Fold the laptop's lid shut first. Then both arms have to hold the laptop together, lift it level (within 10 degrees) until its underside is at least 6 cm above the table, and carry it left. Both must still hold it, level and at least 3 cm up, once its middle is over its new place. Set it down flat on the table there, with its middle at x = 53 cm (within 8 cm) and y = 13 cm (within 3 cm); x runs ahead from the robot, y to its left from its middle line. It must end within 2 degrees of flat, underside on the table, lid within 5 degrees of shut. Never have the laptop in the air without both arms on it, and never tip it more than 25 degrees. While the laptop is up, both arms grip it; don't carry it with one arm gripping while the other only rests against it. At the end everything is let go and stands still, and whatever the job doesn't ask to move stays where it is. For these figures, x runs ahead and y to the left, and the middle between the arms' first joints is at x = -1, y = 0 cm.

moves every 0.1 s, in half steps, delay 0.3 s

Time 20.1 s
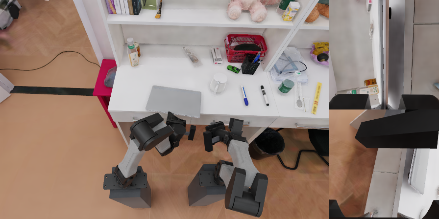C559 R560730358452567557487431571046 L508728382511527596495596474008

R491530489 L506562499490506501492
R493532487 L508562499490506501492
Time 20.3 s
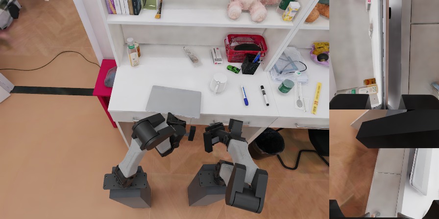C559 R560732358451567556487431571046 L508729382510527596495596474008

R493532489 L510562499490506501492
R493528489 L510558501488508501492
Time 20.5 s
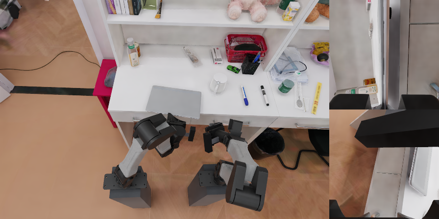C559 R560733359451566557487430570046 L508730381510526596495597474008

R493522487 L510552501490508501492
R493516487 L512546503490506501492
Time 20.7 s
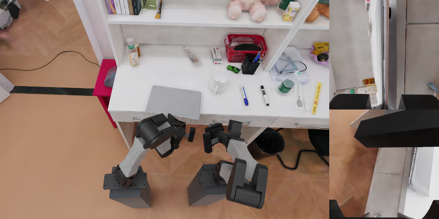C559 R560735359451566556487430570046 L508732381510526596495596474007

R493512489 L510544503490506501492
R493512489 L512542503490506501492
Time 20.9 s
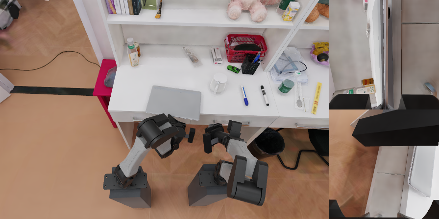C559 R560736359450566556487430571046 L508733381510527596495596474007

R493512489 L512542503490506501492
R493510491 L510542503490506501492
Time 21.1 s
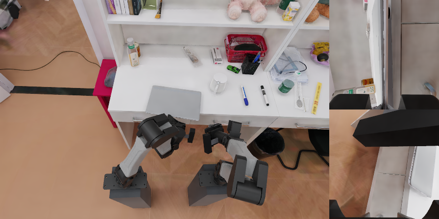C559 R560736359450566556487431571046 L508733381510527596495596474007

R496506496 L512536503492506499492
L513522505496506496492
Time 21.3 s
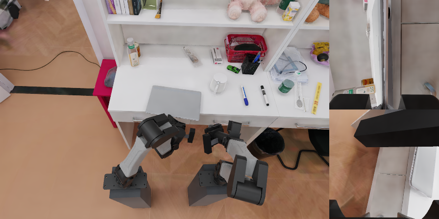C559 R559737358450566556487431571046 L508734381510527596495596473007

L513508507498506496492
R489500511508492501516 L498510500496520498540
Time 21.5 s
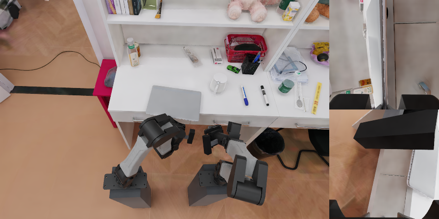C559 R559738357450566555487431571046 L508737380510529595493595471007

R480500524517488504516 L487512491494536503540
R471500529519484506507 L474518484489548509540
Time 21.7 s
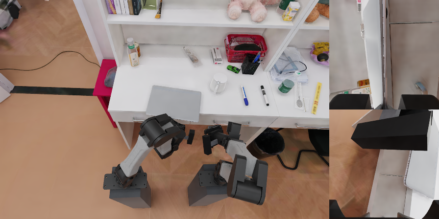C559 R559738357450566555487431571046 L508738380510530595493595471008

R464504526517482508500 L471534473480556518525
R460504526517480508500 L481530472479562516506
